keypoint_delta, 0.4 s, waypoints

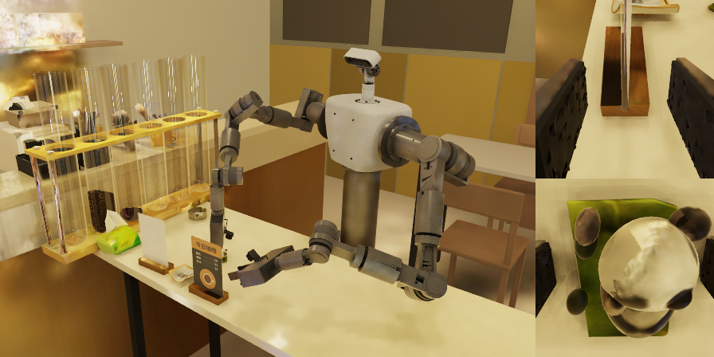R -177 876 1569, 0 100 1, 4 1 -100, 71. L -91 762 1269, -70 49 52, 59 0 81, 36. Base. Camera 889, 0 34 94, 100 0 0

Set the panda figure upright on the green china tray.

R504492502500500495500500505 L499500499499499497504501504 B500500499
